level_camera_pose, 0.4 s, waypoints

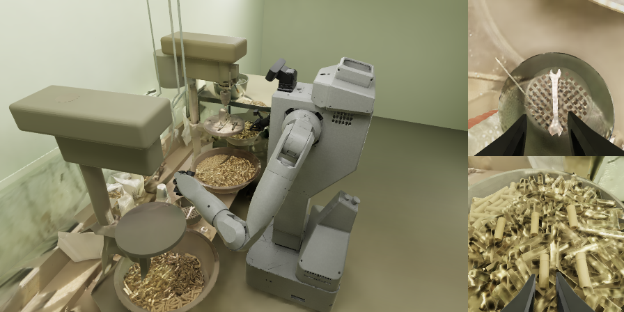R 121 982 1773, -79 54 28, 33 -1 95, 19. L -257 1083 1209, 0 89 46, 96 13 -23, 38. Camera 1240, 0 56 83, 100 0 0
R530746693421554528533499595019 L436771552500589546596513477038

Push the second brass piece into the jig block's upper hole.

R530746693420554527533501595000 L436771552500589546597512477038
